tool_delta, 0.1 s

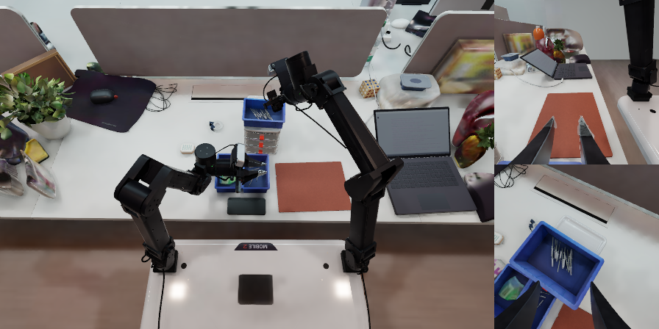R 104 643 605, -31 76 57, 88 0 48, 52. L 51 764 414, 100 1 -1, -1 -2 -100, 21. Camera 937, 0 87 49, 100 0 0

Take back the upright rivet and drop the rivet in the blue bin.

R498499502501499500501 L500500500500500500501
